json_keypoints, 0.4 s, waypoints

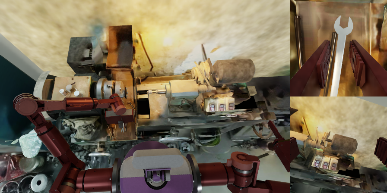R 175 -483 522, 94 2 -33, 11 -97 23, 92. L 289 178 67, -28 -1 -96, -3 100 0, 21. Camera 62 32 1105, 38 -1 -92, -5 -100 -1
{"right": {"points": [61.3, -485.9, 562.1, 168.5, -428.8, 509.2, 180.5, -537.0, 535.4]}, "left": {"points": [321.8, 179.2, 182.7, 288.0, 199.0, 67.4, 289.2, 157.6, 67.4]}}

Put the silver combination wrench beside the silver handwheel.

{"right": {"points": [61.5, -485.9, 562.0, 168.7, -428.8, 509.1, 180.7, -537.0, 535.2]}, "left": {"points": [333.7, 132.0, 198.4, 299.6, 127.0, 83.0, 308.2, 109.0, 83.0]}}
